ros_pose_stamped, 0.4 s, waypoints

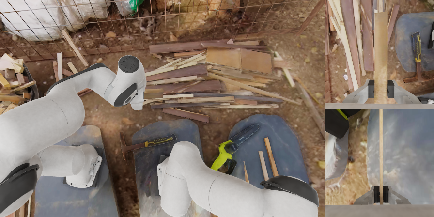R -187 -671 59, 0 35 -94, 27 -90 -34, 4. L 344 -26 257, 0 1 -100, -99 -16 0, 20. Camera 80 -170 1098, 22 3 -97, 12 -99 0
right_pose: {position: {x: -0.1868, y: -0.6705, z: 0.0592}, orientation: {x: -0.975, y: -0.134, z: -0.026, w: 0.177}}
right_gripper: {position: 0.0045}
left_pose: {position: {x: 0.3437, y: -0.0255, z: 0.2566}, orientation: {x: -0.762, y: 0.647, z: 0.004, w: 0.002}}
left_gripper: {position: 0.0197}

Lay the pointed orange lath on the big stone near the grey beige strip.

right_pose: {position: {x: -0.1898, y: -0.6802, z: 0.0364}, orientation: {x: -0.974, y: -0.146, z: -0.029, w: 0.172}}
right_gripper: {position: 0.0000}
left_pose: {position: {x: 0.3439, y: -0.0255, z: 0.2566}, orientation: {x: -0.762, y: 0.648, z: 0.004, w: 0.001}}
left_gripper: {position: 0.0000}
